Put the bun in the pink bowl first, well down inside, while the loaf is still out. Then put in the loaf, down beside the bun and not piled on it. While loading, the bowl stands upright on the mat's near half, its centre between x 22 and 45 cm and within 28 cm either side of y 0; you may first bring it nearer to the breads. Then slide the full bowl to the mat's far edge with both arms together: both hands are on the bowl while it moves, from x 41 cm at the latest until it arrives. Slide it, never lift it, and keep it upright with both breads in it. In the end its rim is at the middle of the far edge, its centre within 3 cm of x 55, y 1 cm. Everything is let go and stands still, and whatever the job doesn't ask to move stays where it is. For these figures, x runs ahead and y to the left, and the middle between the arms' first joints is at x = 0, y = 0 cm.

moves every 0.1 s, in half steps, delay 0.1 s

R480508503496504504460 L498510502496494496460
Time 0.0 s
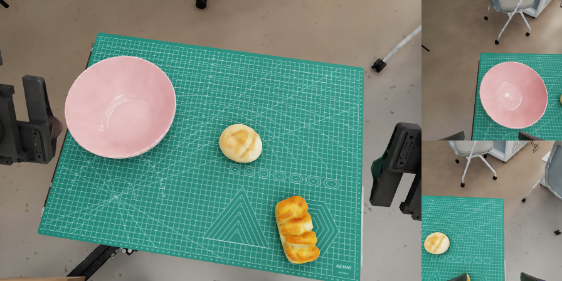C571 R563612276508567574599499490073 L441613291509568572599500488074

R460514507494508506460 L498522504491490493460
R437524513491514511468 L497536508485484489468
R427534515485522515489 L497550510481478485489
R433542513483526515507 L495556512479476486508
R434546509481530515500 L495554510477474484500
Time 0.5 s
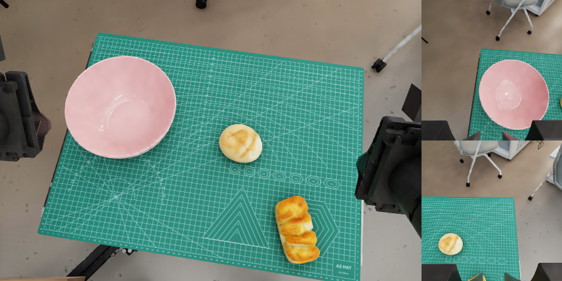C571 R551614278505568573599504489028 L441617292508572569600495494029

R436546505479532516500 L493556509477474484500
R432546505479532516500 L493556509477472482500
R430546507479534516500 L494554506477472482500
R430550503477534516500 L496554504477472482500
R430548503477532514500 L496554504477472482500
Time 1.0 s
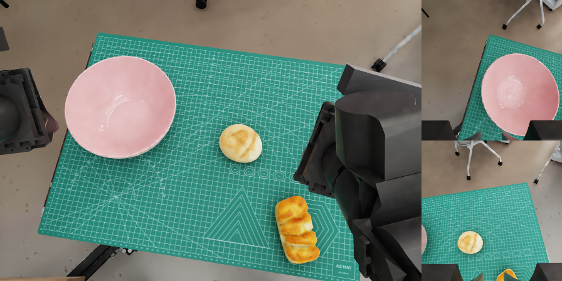C571 R535619282507575566596513475027 L439627295504579561599486510028

R430548503479532514500 L496556504475472482500
R430548503479532514500 L496554504474472480500
R428550501479532514500 L498554504474474480500
R428550503477532514500 L500552500474476480500
R428550501477530514500 L502548498477476482500
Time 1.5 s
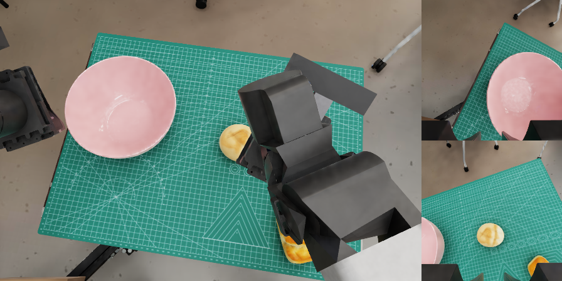C571 R518625285507581558590521460027 L438636297503586552594480528028

R428550501477530512500 L504546496477478482500
R428550501477530512500 L504540494479482484500
R428552499477530512500 L504534494481484485500
R428552499477528512500 L504530494483486487500
R428554497477528512500 L503522492485490491500
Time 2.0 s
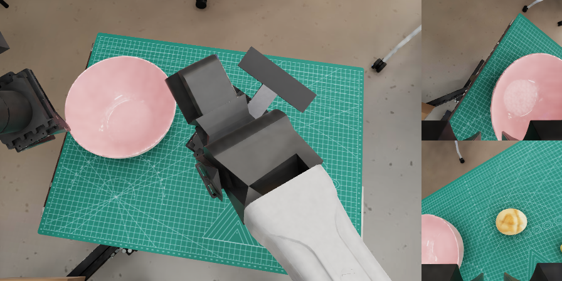C571 R499632289506587549579526445027 L438642299504590544588476541028

R424554498475528514500 L503518490487494493500
R425554496475526514500 L503514490490496495500
R451546490479520508500 L501512488492496497500
R459544487478518506500 L501514488492498497500
R465540487480516503500 L501514488492498497500
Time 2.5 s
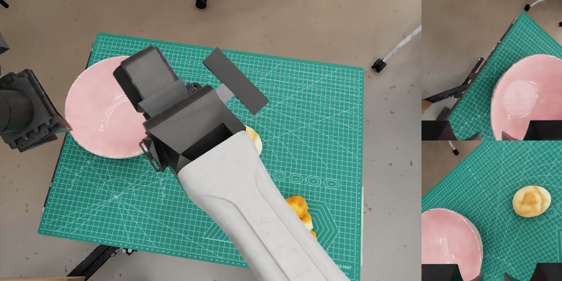C571 R486636292503591542570528434027 L438643299505590543587475543028

R461540491482514505500 L501512490492498497500
R465544487482512503500 L501512490492498499500
R473544484480510501500 L502508494
R479540486482510499500
R485538487484508499500
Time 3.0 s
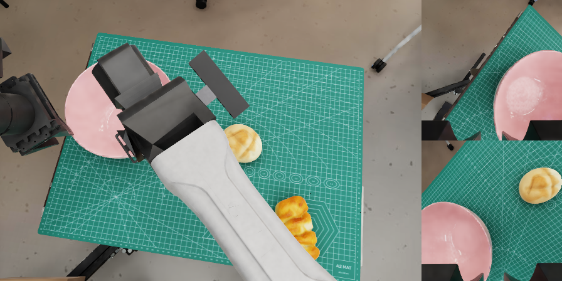C571 R479639293501592538563529428027 L438645297505592539586476546028

R487536485484506499500 L500496502
R487536485486506499500 L500498504
R485538487486506499500 L500498504
R487538485486504497500
R491536485486504497500
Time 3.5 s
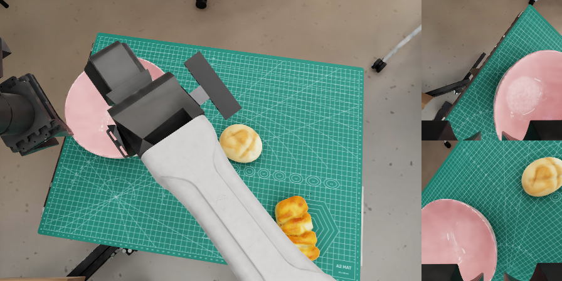C571 R475639294499593536560530426027 L438645297505592539586476546028

R497534484488502495500
R501534484488502495500
R503532484488502495500
R501532486490500495500
R501532486490500495500
